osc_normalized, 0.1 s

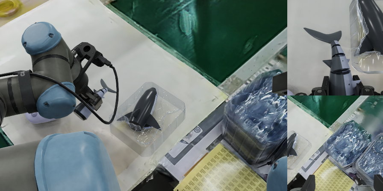R 376 -260 430, 47 0 -88, -1 -100 0, 87. L 526 186 112, 15 -21 -97, -57 -81 8, 40. Camera 23 -7 899, 56 5 -82, 9 -100 0

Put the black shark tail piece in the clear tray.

[0.000, 0.000, 0.000, 0.000, 0.000, 0.000, -0.99, 0.001, 0.002, 0.036, 0.005, -0.063, 0.003, 0.99]
